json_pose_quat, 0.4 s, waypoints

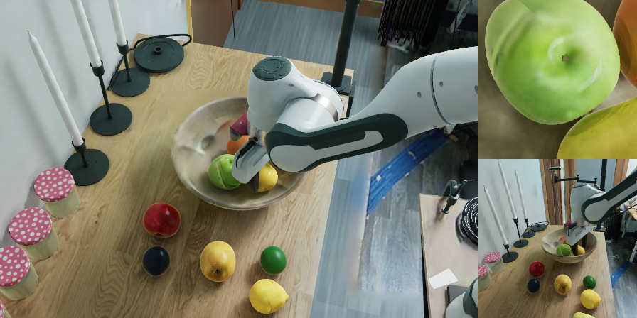R 513 -182 71, 0 1 -100, -50 -87 0, 79. Camera 455 521 1087, 10 -59 -80, -99 -16 0
{"arm": {"position": [0.513, -0.182, 0.071], "rotation": [0.002, -0.966, 0.260, 0.003], "gripper": 0.079}}

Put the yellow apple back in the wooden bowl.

{"arm": {"position": [0.513, -0.182, 0.082], "rotation": [0.003, -0.966, 0.260, 0.004], "gripper": 0.080}}
